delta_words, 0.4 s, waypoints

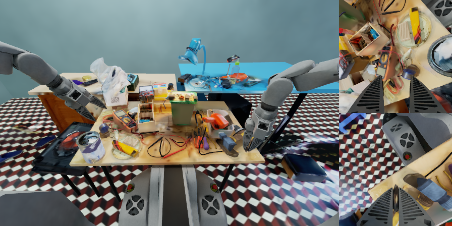R 392 535 452, 0 100 0, -86 0 51, 12. L -368 423 584, 25 88 41, -51 47 -72, 72. Base. Camera 596, 0 58 81, 100 -1 0

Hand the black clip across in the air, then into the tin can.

R left 76 up 53 near 6 tipaway 4 ccw 24 tipleft 1 close 7 L right 64 up 5 near 18 tipnear 8 ccw 3 tipright 3 close 7
